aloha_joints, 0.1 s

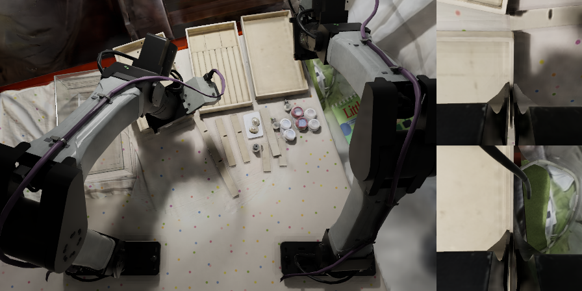R joints 3 122 83 -17 -3 -4, 493 -194 25, 56 9 -82, 15 -99 0, 4. L joints -18 99 62 -42 13 50, 301 120 41, 11 -27 -96, -93 -36 0, 4. Camera 67 5 771, 24 0 -97, 0 -100 0
[-0.311, 1.733, 1.087, -0.729, 0.231, 0.874, 0.05, 0.060, 2.122, 1.444, -0.293, -0.051, -0.076, 0.05]

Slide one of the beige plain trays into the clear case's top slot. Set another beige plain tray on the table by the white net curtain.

[-0.429, 1.565, 0.976, -0.741, 0.195, 0.714, 0.00, 0.060, 2.077, 1.493, -0.388, -0.050, -0.077, 0.00]
